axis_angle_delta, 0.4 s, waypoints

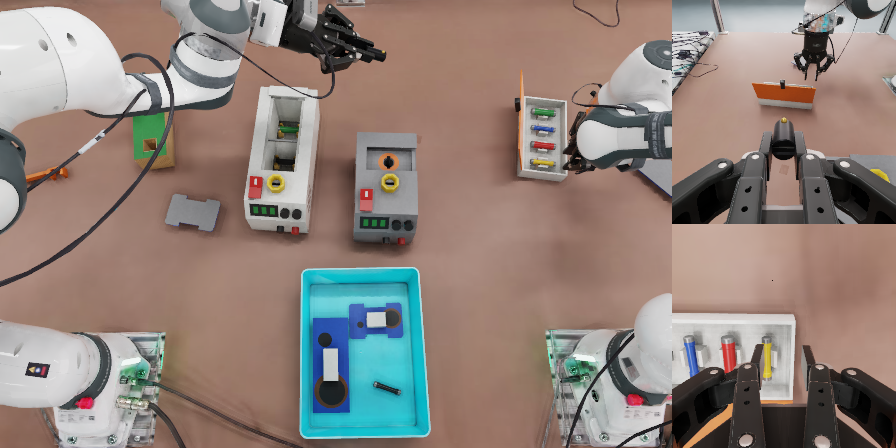R 436 -480 91, -1 -1 -100, -99 14 1, 34. L 545 -22 325, -1 -89 -45, -100 1 0, 20. Camera -38 27 1054, 32 1 -95, -1 -100 -1

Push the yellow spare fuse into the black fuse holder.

right position: 2.0 0.0 -2.4; rotation: 0.24 -0.73 -0.64 1.0; gripper: 3.4
left position: 0.0 0.0 -0.1; rotation: -0.39 -0.92 -0.01 0.4; gripper: 0.0
